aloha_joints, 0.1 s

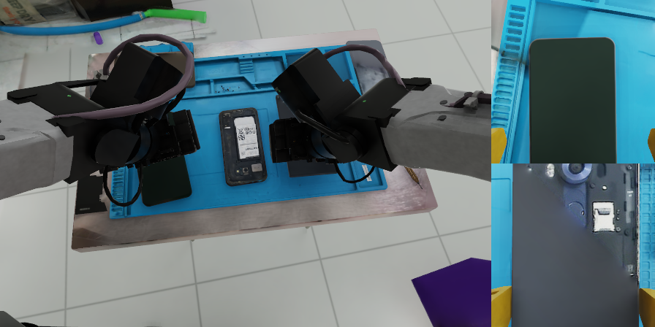R joints 42 109 67 -26 14 32, 333 -61 39, 42 6 -90, 13 -99 0, 80. L joints -29 90 50 -29 -16 -43, 313 193 64, 44 8 -89, 28 -96 5, 94. Camera 66 31 556, 40 2 -92, 3 -100 -1
[-0.505, 1.573, 0.867, -0.499, -0.282, -0.743, 1.00, 0.734, 1.905, 1.163, -0.458, 0.251, 0.555, 0.85]

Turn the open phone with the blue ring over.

[-0.515, 1.606, 0.838, -0.500, -0.311, -0.754, 1.00, 0.730, 1.907, 1.157, -0.457, 0.256, 0.552, 0.72]
